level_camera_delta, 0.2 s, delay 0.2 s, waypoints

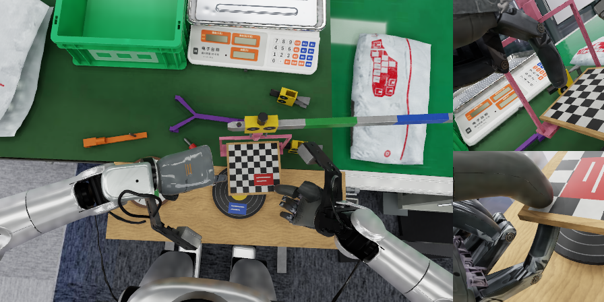R 112 819 90, -99 10 13, 9 99 -4, 3, tips 60 147 90, 64 134 128, 26 100 80, 22 99 84, 8 124 87. L -42 758 91, 33 93 19, -91 36 -22, 66, tips 47 -114 134, 25 -156 151, -11 -109 87, -17 -112 85, -26 -133 88. Camera 908, 0 98 20, 100 0 0

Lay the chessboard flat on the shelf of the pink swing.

R496498528505500500497t500500500i500500500 L499500500500500500504t500500500i500500500
